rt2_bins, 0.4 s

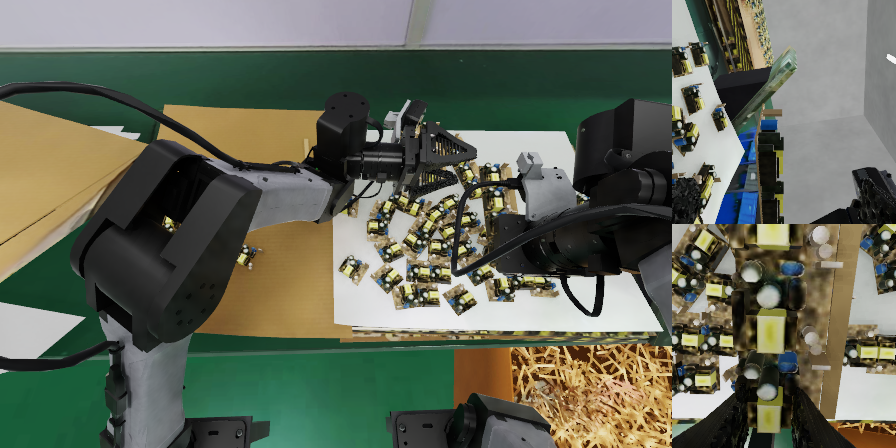R 219 -255 121, 30 -2 -95, -7 -100 -1, 23. L 354 -212 141, -10 -100 0, -18 1 98, 78. Camera 45 -18 523, 49 -2 -87, -3 -100 1

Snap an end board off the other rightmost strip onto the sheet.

0 128 129 127 130 129 129 255 128 128 128 128 128 129 44
